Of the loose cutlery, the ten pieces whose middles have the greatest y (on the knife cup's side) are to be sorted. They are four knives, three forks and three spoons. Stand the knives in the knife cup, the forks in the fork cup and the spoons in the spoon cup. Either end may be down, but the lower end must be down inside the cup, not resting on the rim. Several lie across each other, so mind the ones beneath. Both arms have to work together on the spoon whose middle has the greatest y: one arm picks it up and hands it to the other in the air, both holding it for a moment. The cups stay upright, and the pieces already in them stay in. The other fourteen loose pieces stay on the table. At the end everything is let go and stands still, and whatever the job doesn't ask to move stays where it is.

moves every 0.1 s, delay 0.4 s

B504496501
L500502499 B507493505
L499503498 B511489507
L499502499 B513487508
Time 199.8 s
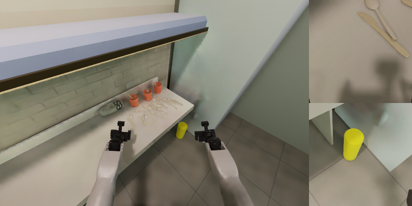C544 R592686363508563577599484502089e583654213 L441684363491560579599514501089e452654211 E500544

B514486509
B514486509
B514486509
B514486509
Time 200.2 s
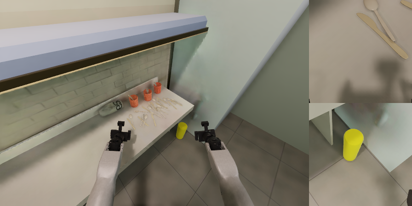C544 R590685369507563577599484503090e584653218 L440683366490560579599514502089e452653215 E500544

B514486509
B514486509
B514486509
B514486509
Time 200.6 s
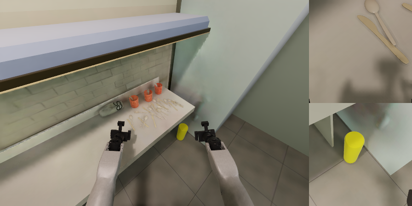C544 R591685364507563577599484503090e584654213 L440684361490560579599514502089e452654210 E500544

B514486509
B515486509
B515486509
B515485509
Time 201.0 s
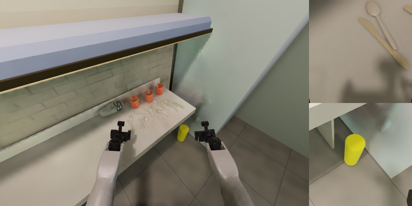C544 R590687368508563577599484502090e582656217 L439685367491560579599514501089e450655215 E500544

B514485509
B514485509
B514486508
B514486508
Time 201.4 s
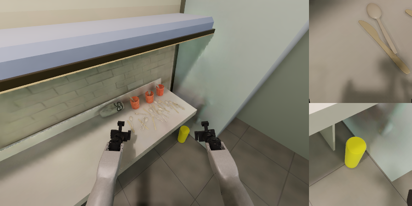C544 R590684366509563577599484502090e581653215 L439683365491560579599514500089e449653214 E500544

B514486509
B514486509
B514486509
B514486509
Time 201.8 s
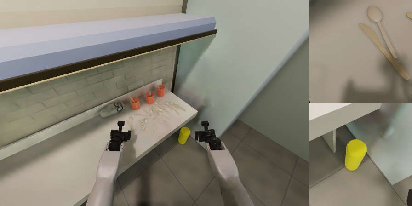C544 R594686364508563577599484502090e586655213 L443684363491560579599514501089e454655211 E500544

B514486509
B514486509
B514485509
B514485509
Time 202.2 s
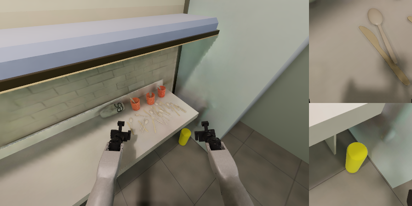C544 R592686365509563577599484502090e583655214 L441685365491560579599514500089e451655213 E500544

B514485509
B515486509
B515486509
B515486508
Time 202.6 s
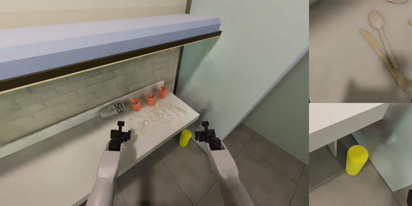C544 R590686362508563577599484502090e582655211 L440684361491560579599514501089e450655209 E500544

B514486508
B514486509
B514486509
B514486509
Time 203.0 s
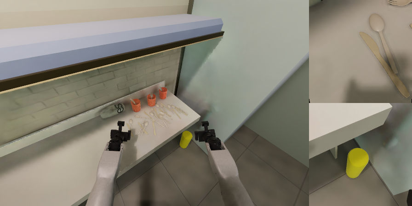C544 R590682363509563577599484501090e580650212 L439680363492560579599514500089e448650212 E500544

B514485509
B514485509
B514485509
B514485509
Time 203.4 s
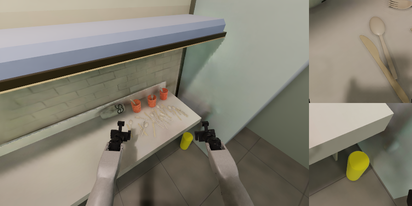C544 R588688364508563577599484503090e581656214 L438686363490560579599514501089e449656211 E500544

B514486509
B514486508
B514486508
B514486509
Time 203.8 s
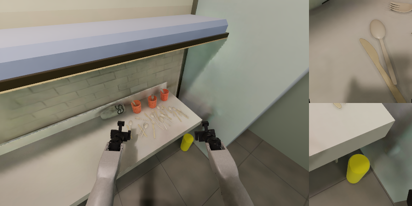C544 R591686367509563577599484502090e583655216 L441684366491560579599514500089e451655215 E500544

B514486509
B514486509
B514485509
B514485509
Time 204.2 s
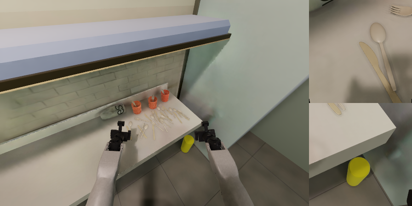C544 R591685364508563577599484503090e584653213 L441683362490560579599514501089e452653211 E500544

B514485509
B514485509
B514486509
B514486509
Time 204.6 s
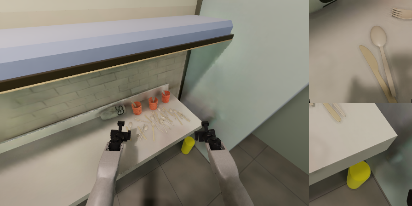C545 R589687362509563577599484502090e579655211 L438685362491560579599514500089e448655211 E500544

B514486509
B514486508
B514486509
B514485509
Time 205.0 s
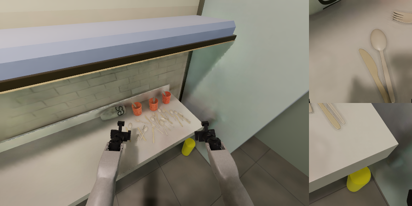C544 R591686364507563577599484503090e584655213 L440685361490560579599514502089e453655210 E500544

B514485509
B514485509
B514485509
B514486509
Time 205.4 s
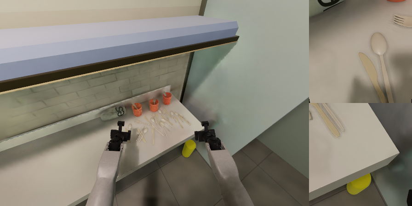C544 R590684364509563577599484502090e581653214 L439683364491560579599514500089e449653212 E500544

B514486508
B514486509
B514486509
B514485509
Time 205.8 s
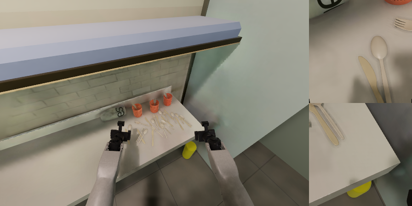C543 R592683365508563577599484502090e584652214 L442682364491560579599514501089e452652212 E500544

B514485509
B514485509
B514486509
B514486509
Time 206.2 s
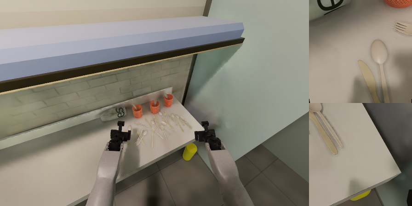C544 R592686363508563577599484502090e584655213 L442684362491560579599514501089e452655211 E500544

B514486509
B514486509
B514485508
B514485509
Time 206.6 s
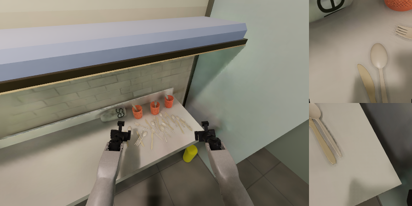C543 R590684364509563577599484502090e581652213 L440682363491560579599514500089e449652212 E500544

B514485509
B514485509
B514486509
B514486509
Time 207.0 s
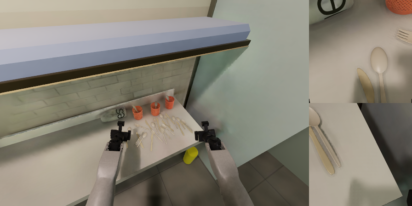C544 R592686367508563577599484502090e584655216 L442685366491560579599514501089e453655214 E500544

B514486508
B514485509
B514485509
B514485509
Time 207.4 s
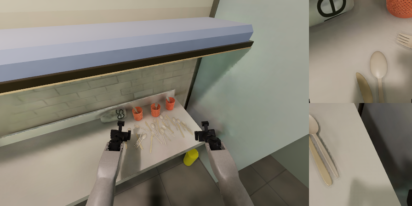C544 R589685364508563577599484503090e581653214 L439683363490560579599514501089e450653211 E500544

B514485509
B514486509
B514486509
B514486509
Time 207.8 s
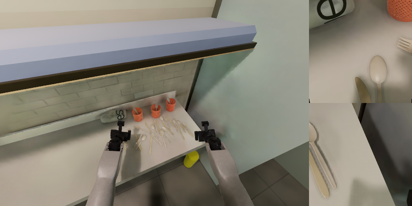C544 R594683366508563577599484503090e587652215 L444682364490560579599514501089e455652212 E500544

B514485509
B514485509
B514485509
B514485508
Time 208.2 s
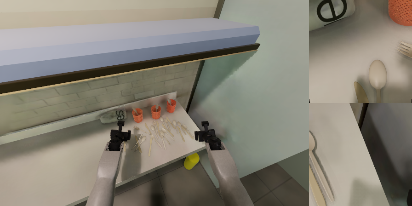C545 R593689362509563577599484502090e584658211 L442687362491560579599514500089e452658210 E500544

B513486508
B513486509
B513486509
B514486509
